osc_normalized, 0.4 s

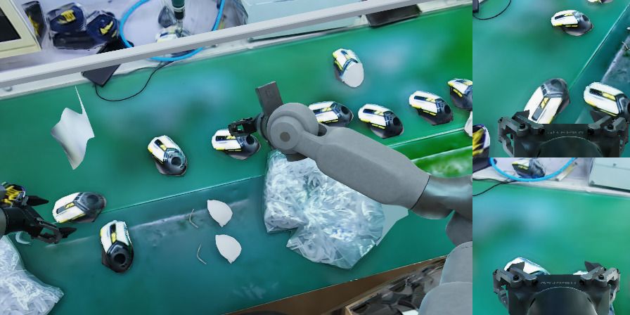R 586 -159 74, 57 9 -81, 16 -99 0, 101. L 445 323 77, 23 -41 -88, -82 -58 5, 101. Camera 84 3 1018, 39 -10 -91, -24 -97 0

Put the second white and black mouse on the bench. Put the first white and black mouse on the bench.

[-0.230, 0.607, -0.007, -0.021, 0.104, 0.222, -1.00, 0.080, 0.094, -0.002, -0.010, -0.054, -0.570, -1.00]
